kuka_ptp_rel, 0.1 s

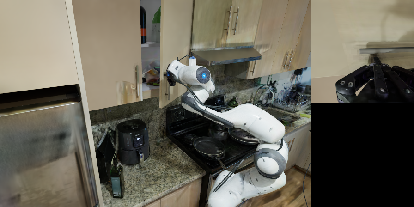R joints 29 -42 -6 -110 -44 140 -55, 466 85 805, 98 -5 -19, -19 0 -98, 0. Camera -436 609 1047, 83 -41 -38, -45 -89 0

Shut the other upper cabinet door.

PTP_REL {A1 0.35, A2 2.06, A3 -0.52, A4 1.45, A5 0.38, A6 0.96, A7 -0.24}
GRIP(0.4)
